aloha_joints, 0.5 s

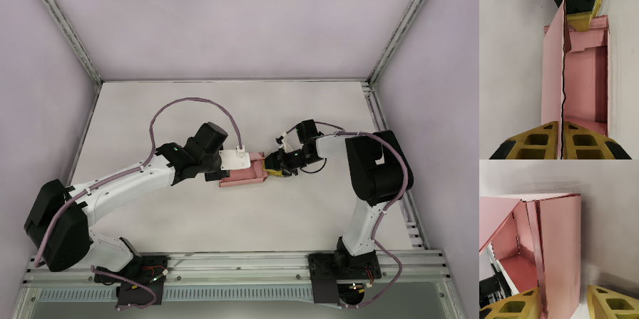R joints 13 110 55 -20 -51 16, 310 -101 29, -2 80 -60, 5 -60 -80, 30. L joints -45 86 60 -28 0 44, 280 28 141, 43 -42 -80, -90 -12 -42, 1. Camera -112 -3 852, 49 -1 -87, -1 -100 0
[-0.780, 1.493, 1.054, -0.481, -0.008, 0.762, 0.01, 0.220, 1.923, 0.965, -0.356, -0.893, 0.279, 0.32]

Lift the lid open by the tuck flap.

[-0.715, 1.553, 1.183, -0.603, 0.079, 0.788, 0.00, 0.221, 1.921, 0.959, -0.368, -0.887, 0.293, 0.32]
